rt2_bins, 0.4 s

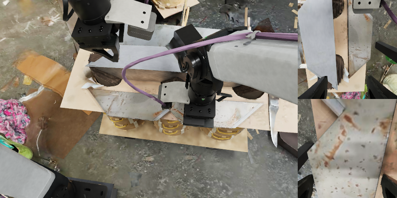R 251 -59 19, -1 -1 -100, 100 2 -1, 78. L 296 126 200, -4 -17 -99, -100 0 4, 45. Camera 48 -4 542, 38 13 -92, 14 -99 -8

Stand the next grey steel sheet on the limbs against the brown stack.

0 128 128 128 128 128 128 65 128 128 128 128 128 128 123
